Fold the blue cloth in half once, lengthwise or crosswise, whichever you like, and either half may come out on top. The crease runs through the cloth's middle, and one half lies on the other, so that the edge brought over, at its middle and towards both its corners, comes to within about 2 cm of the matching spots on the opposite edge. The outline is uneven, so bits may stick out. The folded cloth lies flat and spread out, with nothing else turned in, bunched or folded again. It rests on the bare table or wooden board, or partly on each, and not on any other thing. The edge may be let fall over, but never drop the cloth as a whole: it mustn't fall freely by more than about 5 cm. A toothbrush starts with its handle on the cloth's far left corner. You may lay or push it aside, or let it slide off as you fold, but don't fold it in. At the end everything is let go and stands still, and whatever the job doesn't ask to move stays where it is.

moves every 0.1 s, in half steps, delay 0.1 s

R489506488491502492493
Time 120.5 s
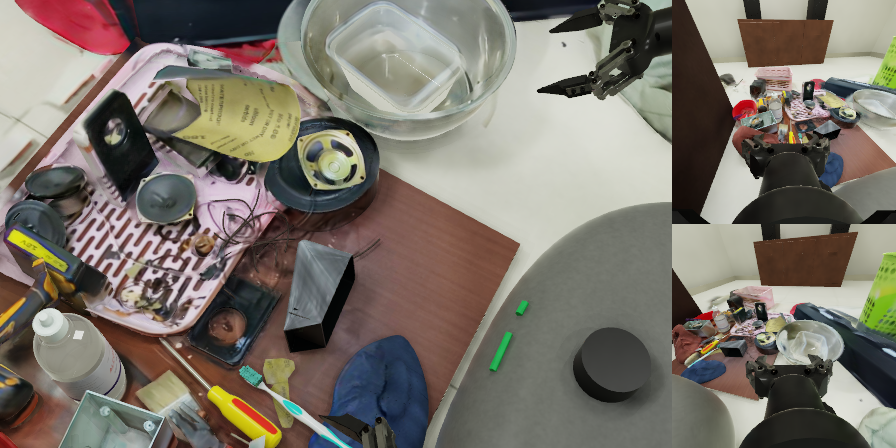C559 R560684416420557521527502596097e676615334 L487684302437559550563501578097e600608204

R479510476484504485493
R456506461484502485488e500512543
R450512450482502483491e495516549
R437518430481498482487
R429520423481500484491
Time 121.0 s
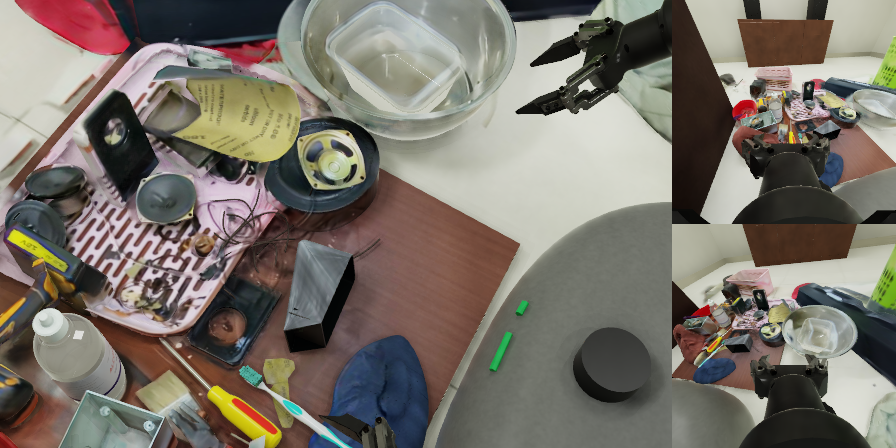C559 R553689406433573513532513594081e674617347 L487684302437559550563501578097e600608204

R425524414481502484488
R439544399481496474492e482466752
R437552380478494471488e430500706
R442554376480494473491e399528641
R444550382483496478487
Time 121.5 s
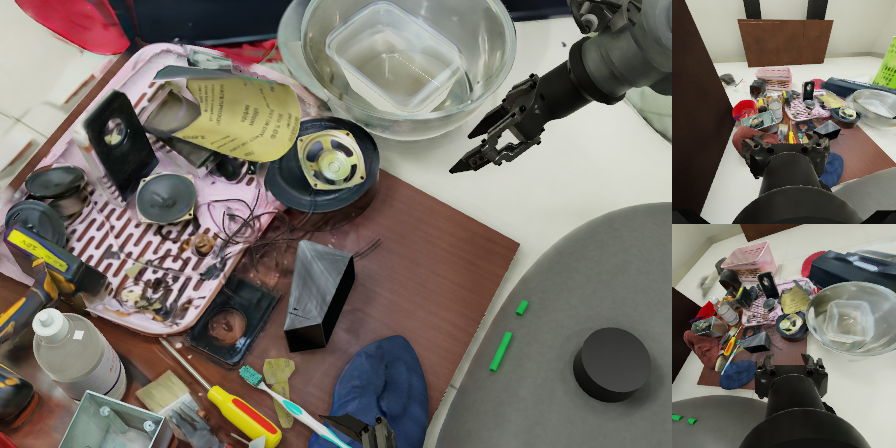C559 R534696384444583502539524589063e664620381 L487684302437559550563501578097e600608204

R443548388482498479491
R437544383478500481488e386560511
R441544389480502483492
R445546384478502481493
R444546382478502481500e391548462
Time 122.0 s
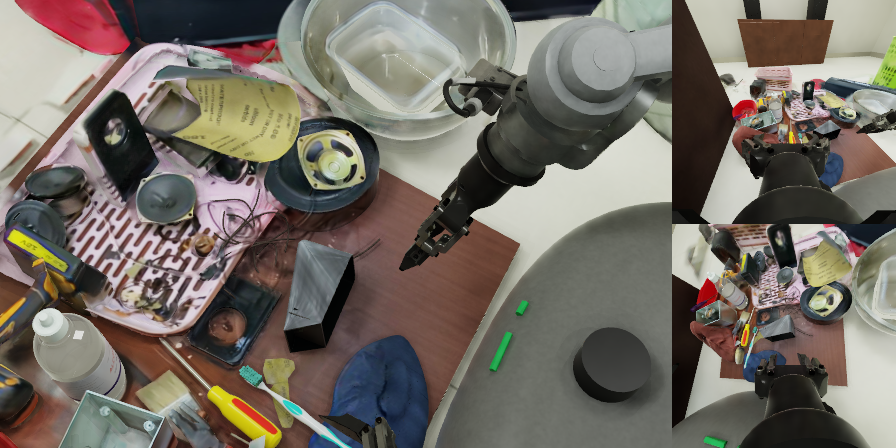C559 R520708357460591487546532583048e637633384 L487684302437559550563501578097e600608204

R446542388481502482500e395538467
R455544391480502480500
R461538399478504481500
R464534409480504480500e414512475
R468530421489502488500e427502493
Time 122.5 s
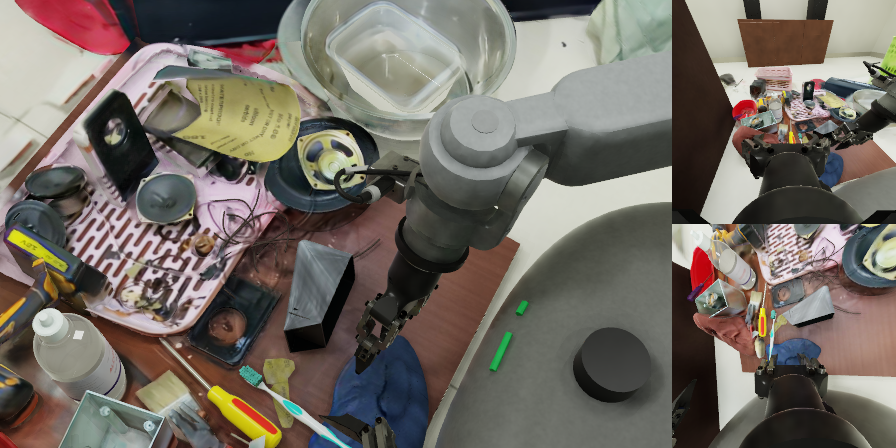C559 R510716333474593473554537575046e616641375 L487684302437559550563501578097e600608204

R473530438
R491526444
R490516457e466496508
R492508479e474492519
R499506498
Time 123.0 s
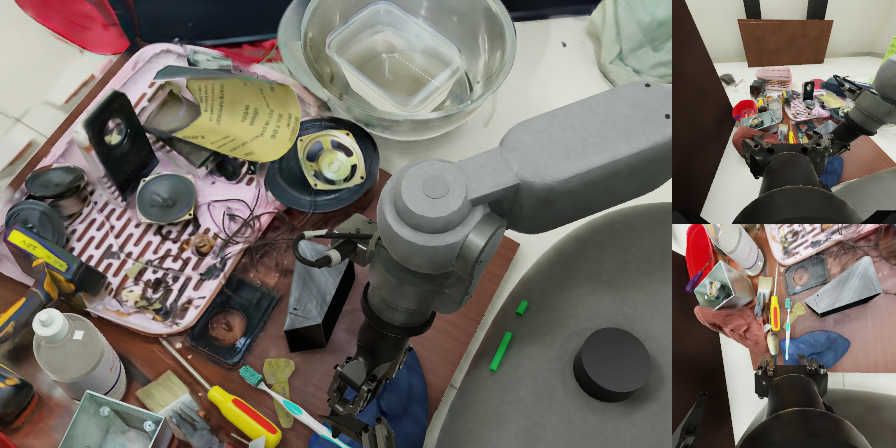C559 R504721319476592470555538574046e604642373 L487684302437559550563501578097e600608204

R504506502
hold
hold
R478518511500500500494
R460532520500500500494
R462530523502502499488e451484525
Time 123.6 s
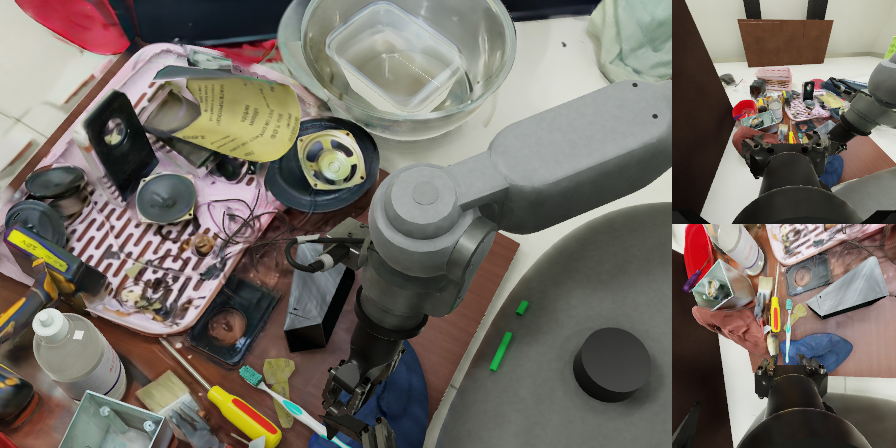C559 R501725321476592470555538574042e600641375 L487684302437559550563501578097e600608204

R471528514502502499488e453482530
R480530513502500499488
R489530508500500497493
R490520503e470486520
R492514499e468482527
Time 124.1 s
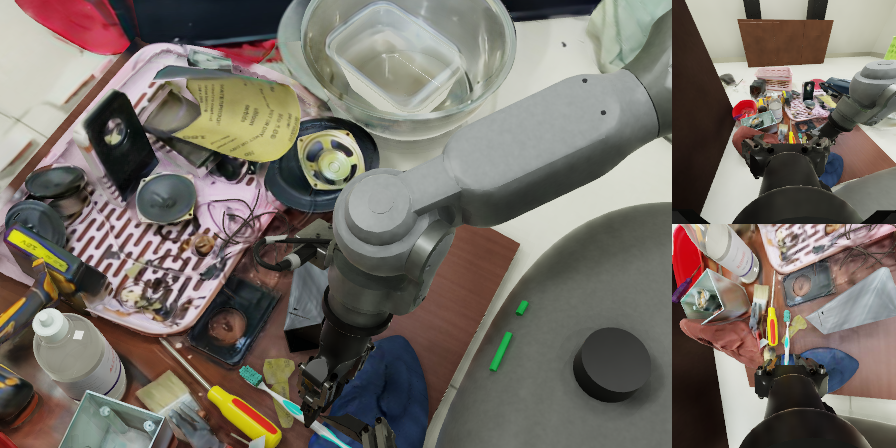C559 R495731323476592470557539573027e592638378 L487684302437559550563501578097e600608204

R497518502
R503520498
R498516497
R494514495e476486515
R496514495e473482520
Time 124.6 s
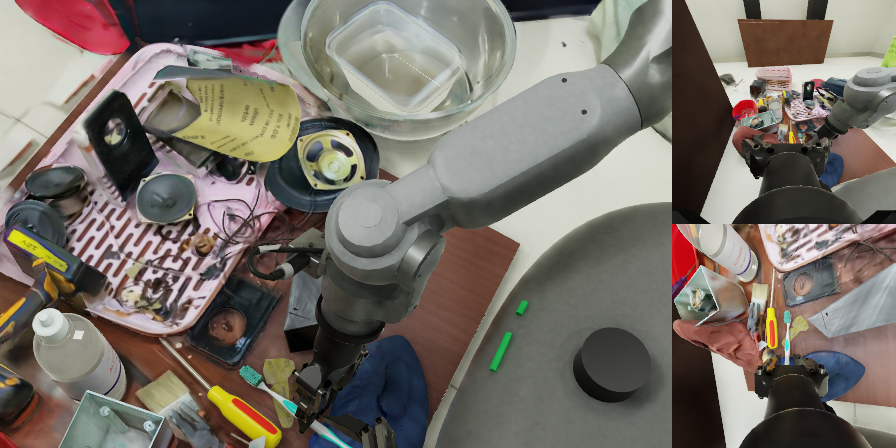C559 R493734322476592470557539572027e587636381 L487684302437559550563501578097e600608204

R502510503503498500494
R507508502502498499494
R501502502502500499488
R500500500500500500488
R500498497500500500489
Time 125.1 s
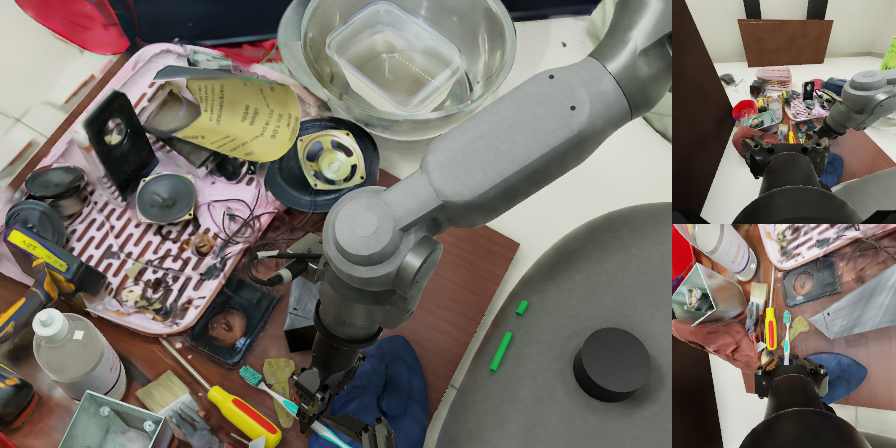C559 R493736323477593471556537574014e585634383 L487684302437559550563501578097e600608204

R500500497500500500492
R500498497500500500493
R500498497500500500495
R499498498500500500495
R499500498500500500504
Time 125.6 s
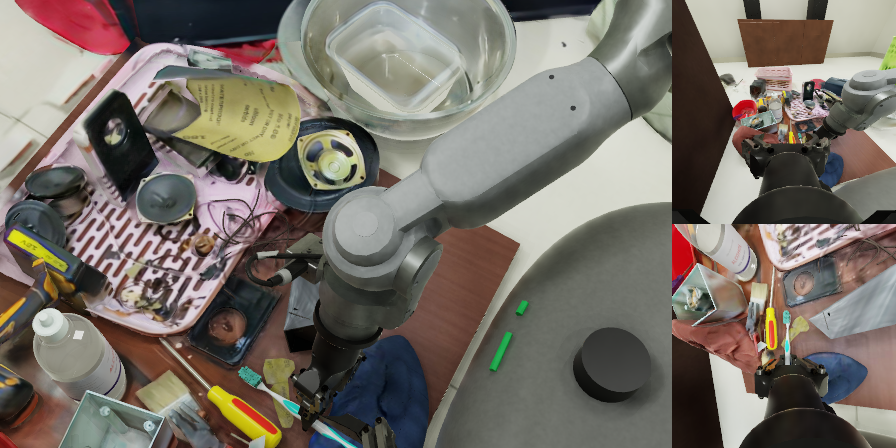C559 R493735323477593471557537574011e584634383 L487684302437559550563501578097e600608204

hold
hold
hold
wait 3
R515460506504502505500
R530420513507504510500
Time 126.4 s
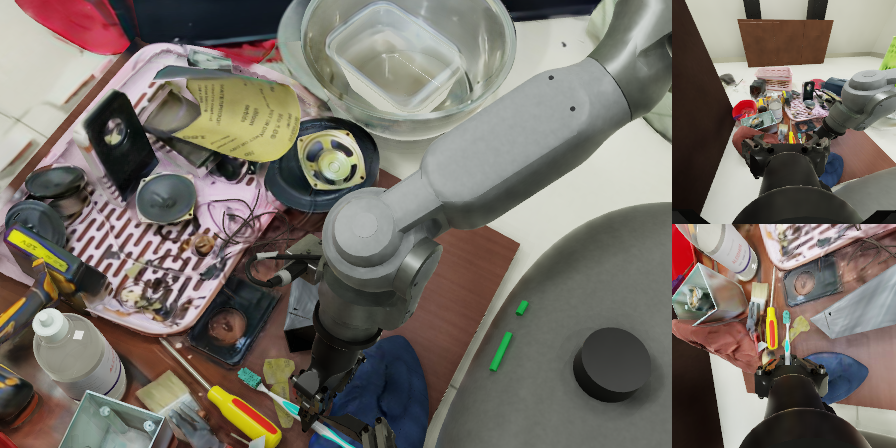C559 R494734323476593472557537574011e586634384 L487684302437559550563501578097e600608204

R537402512507504512500
R536404518507504512500
R541422532506502511500
R544436545504500509500
R545464559
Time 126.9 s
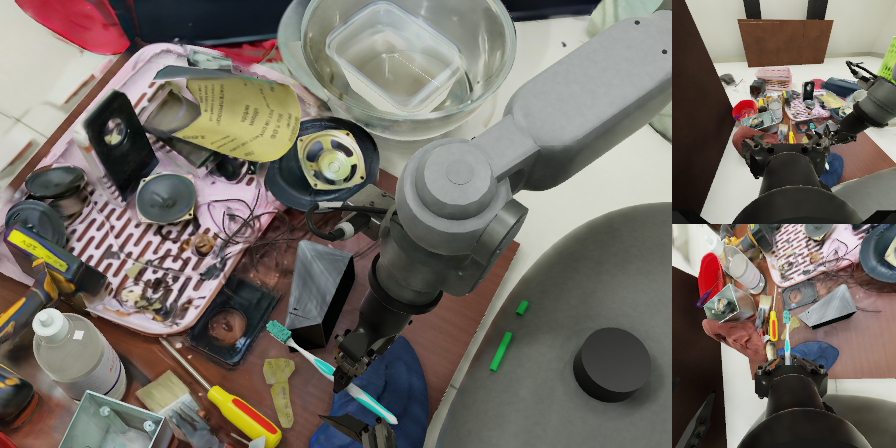C559 R505713330467592479556537574011e601631395 L487684302437559550563501578097e600608204

R543480563501496502500e560480537
R542490559e556482531
R536492561503498500500
R537496562503496500500
R541498564500496500500
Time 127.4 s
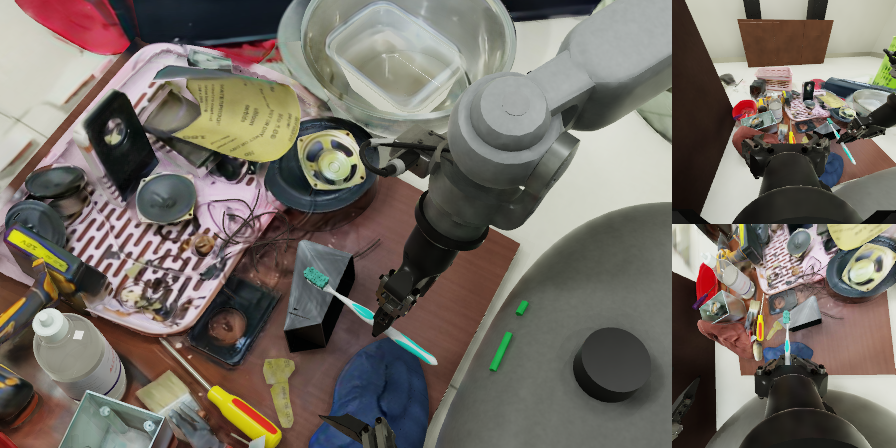C559 R515711344467592479553536577011e614626405 L487684302437559550563501578097e600608204

R527498542
R528498544502498499500
R536496548500494500500
R542500566
R526500545
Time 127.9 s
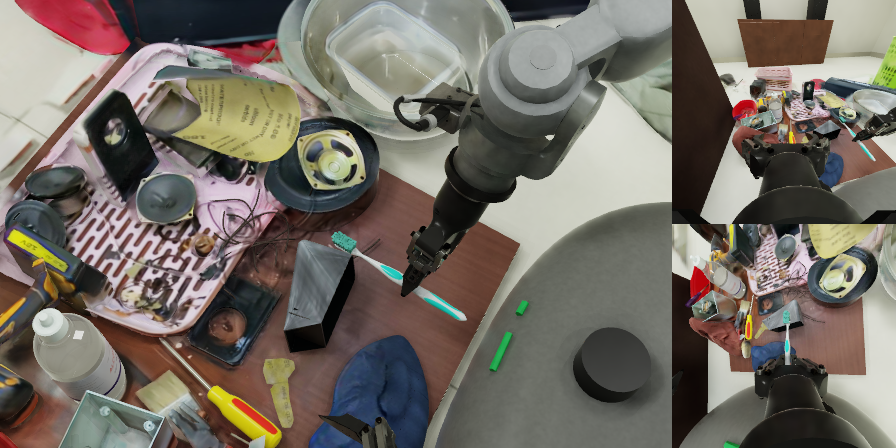C559 R523711357468592478551536578011e622618412 L487684302437559550563501578097e600608204

R527500542502498499500
R533498548502494499500e524458532
R541502564e529448536
R539516561502496499500
R539532558502494499500
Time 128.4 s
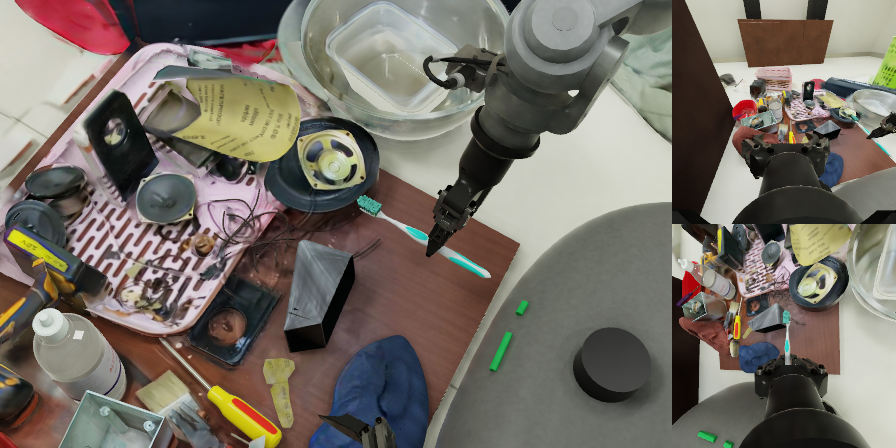C559 R531712369469592478548535580011e628610418 L487684302437559550563501578097e600608204

R526530545
R522544529
R512556516e488504501
R514560515e481504502
R507548512
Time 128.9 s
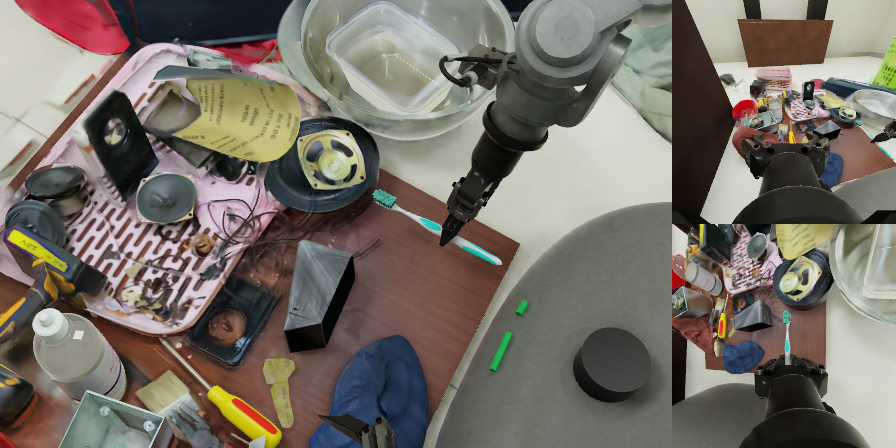C559 R535723376470593478548535581011e630608420 L487684302437559550563501578097e600608204

R505540506
R501534504
R501528502
R503522500
R503518500e484498505
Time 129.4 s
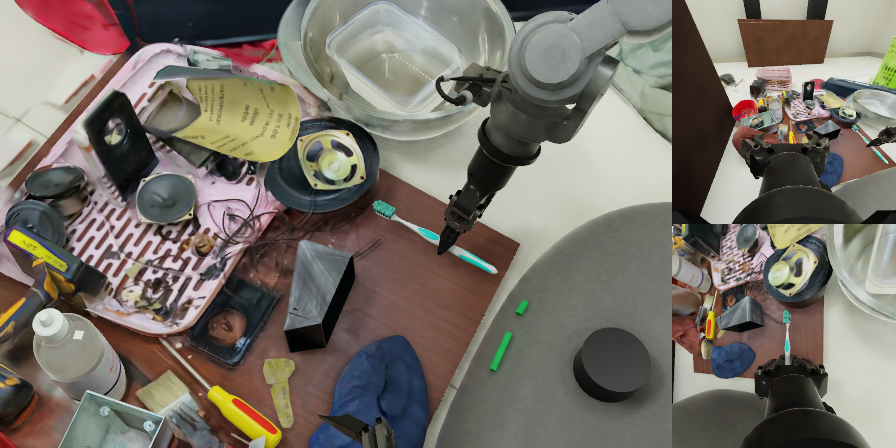C559 R535731378470593478547534581011e627610419 L487684302437559550563501578097e600608204

R503518500e483494508
R502516503
R503516500
R498512501
R500506500
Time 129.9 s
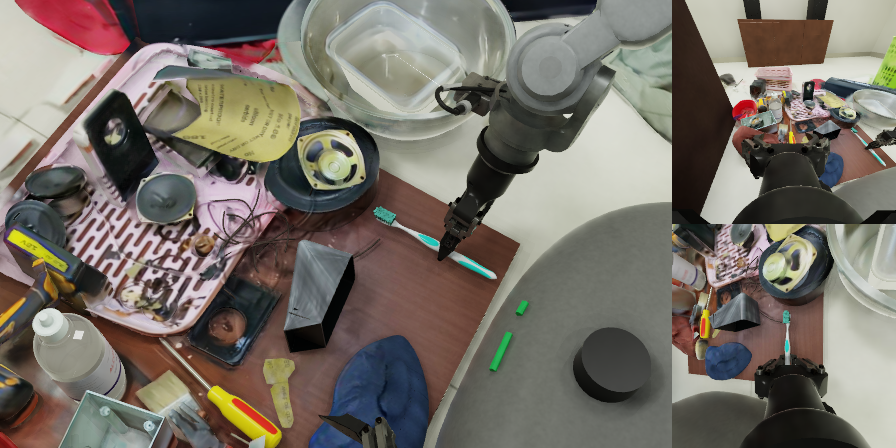C559 R535734378470593478548534581011e624610419 L487684302437559550563501578097e600608204

hold
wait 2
R500508500
R500514500
R503512500
R502512499
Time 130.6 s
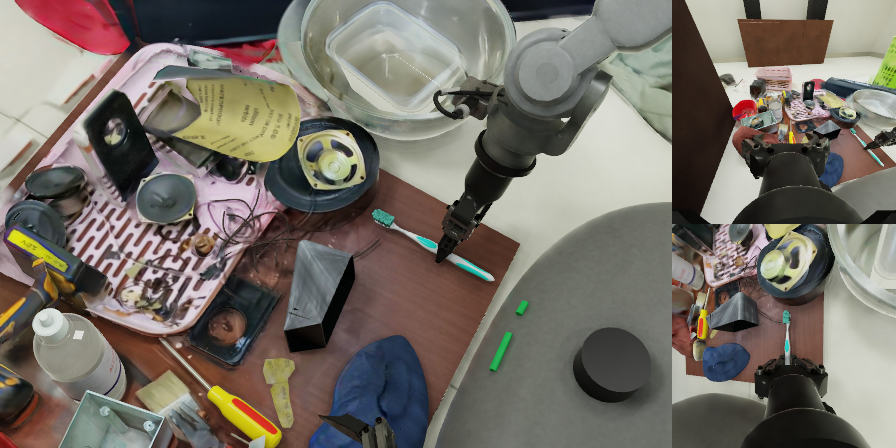C559 R535736378470593478547534581011e624611419 L487684302437559550563501578097e600608204

R502514499
R500500500
R500500500500500500500
R498500497
hold
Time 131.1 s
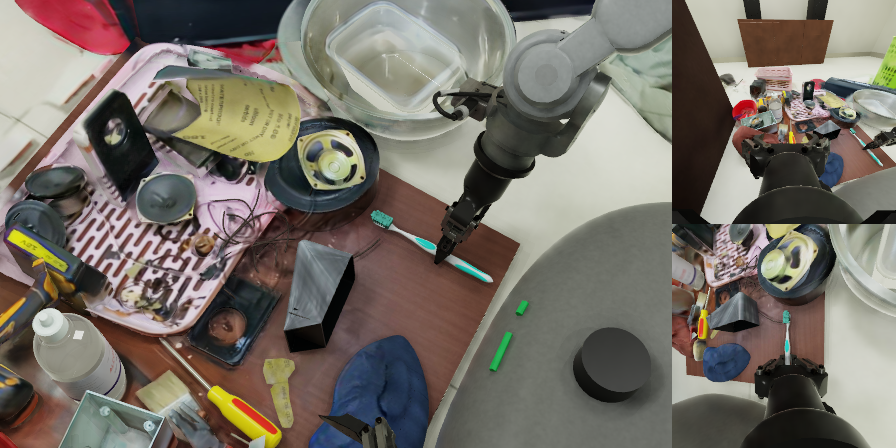C559 R534736377469593478547535581011e624611418 L487684302437559550563501578097e600608204

hold
hold
hold
R500496500500500500517
R500494500500500500517
R496466495501486504515
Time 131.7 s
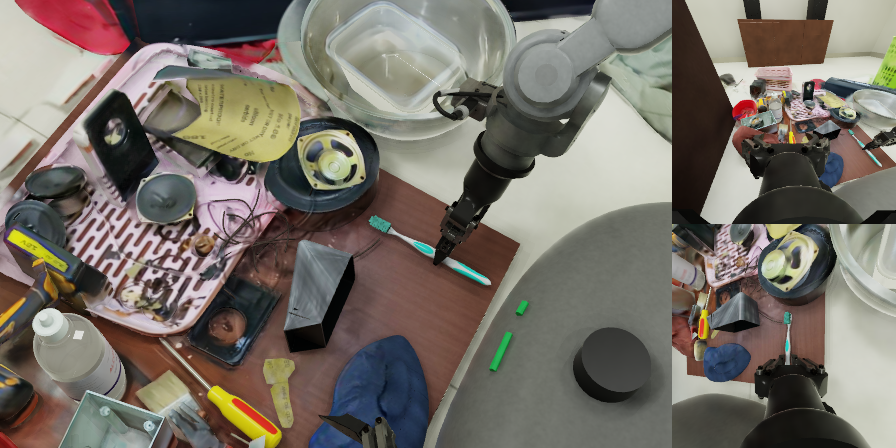C559 R534735377469592477547536581023e624610419 L487684302437559550563501578097e600608204

R498444497506474508507
R484446482507470512505
R484464465504468512500
R480484453503468510500e467490512
R473494450503470510500e456496508
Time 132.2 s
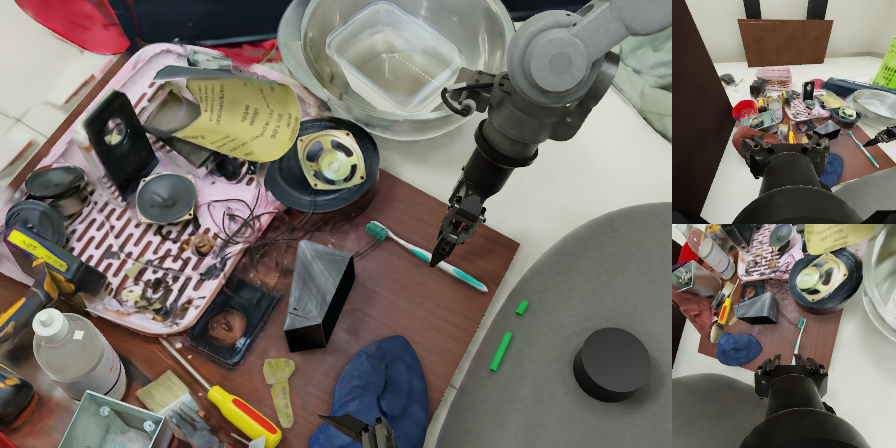C559 R530726373467591474521534592031e622607422 L487684302437559550563501578097e600608204

R475502446503468510505
R479506448504468509505
R486502471504482505500
R487500472502484506500
R485502474503480508500e464492505
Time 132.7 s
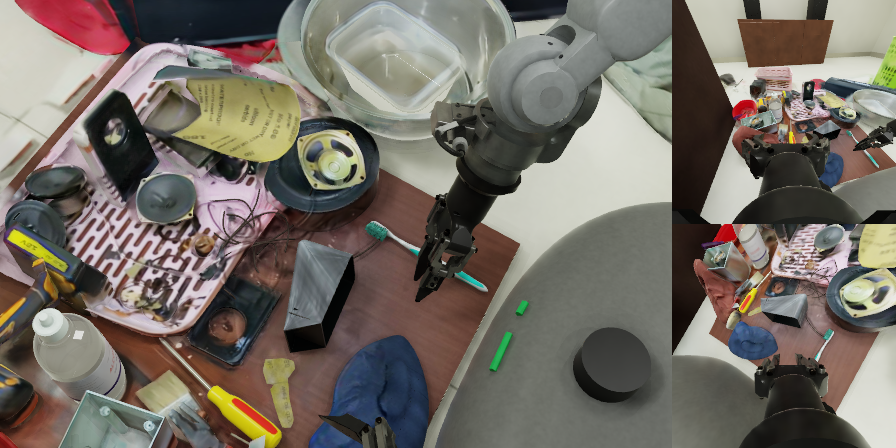C559 R525727362466589469497532595036e613607422 L487684302437559550563501578097e600608204

R486502471502482506500e456490505
R492502486502488503500
R496504485501490502500
R490502487502490503500
R489500486502490503500
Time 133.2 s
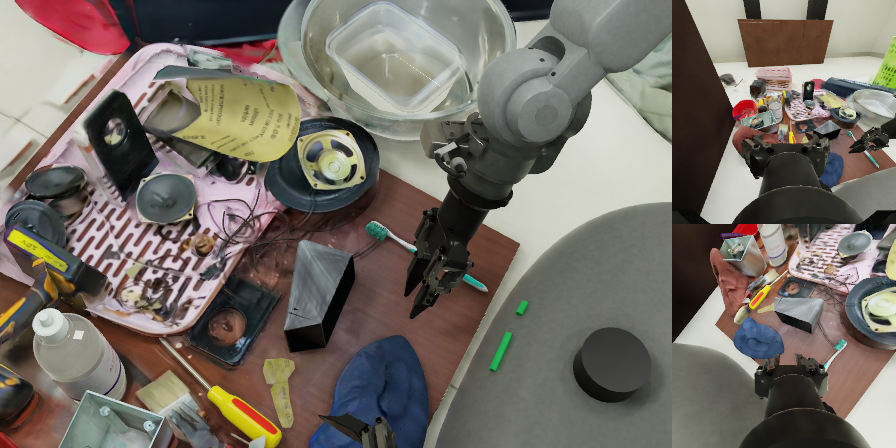C559 R522727357467588467485530594036e607606422 L487684302437559550563501578097e600608204

R493500488502492503500e471490504
R493500488501492504500e469486506
R495502486501490502500
R497504490501492502500
R495500496
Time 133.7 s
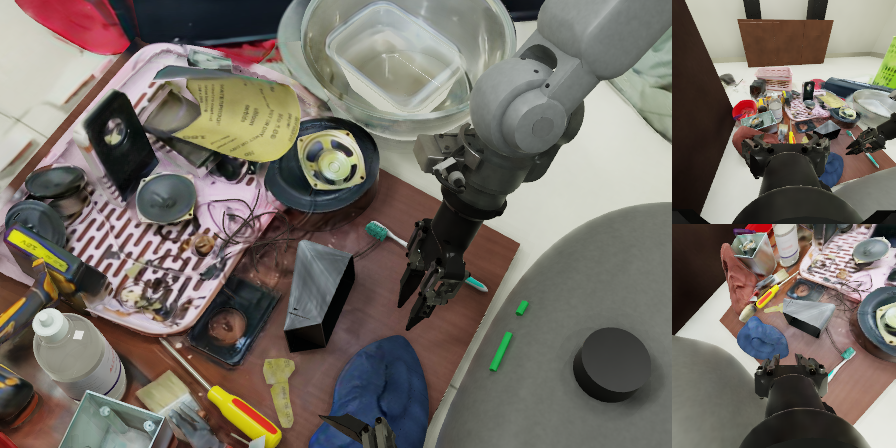C559 R521728354467588465477528593036e602606423 L487684302437559550563501578097e600608204

hold
hold
hold
R492510493
R486520488
R488524484
